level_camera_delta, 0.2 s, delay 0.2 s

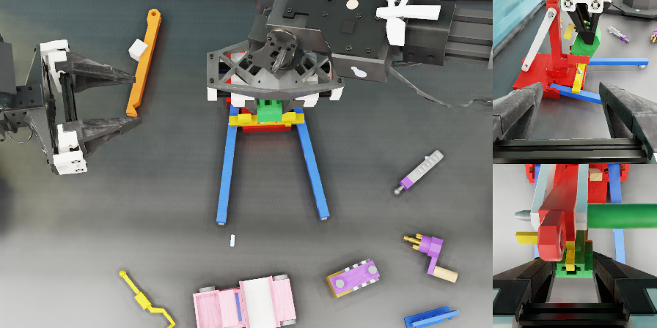R 20 662 266, -5 100 -2, 100 5 2, 29. L -148 625 258, 96 17 20, 21 -2 -98, 50. Camera 780, -1 96 27, 100 1 0

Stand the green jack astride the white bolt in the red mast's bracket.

R502509503500500499471 L500500500500500500501
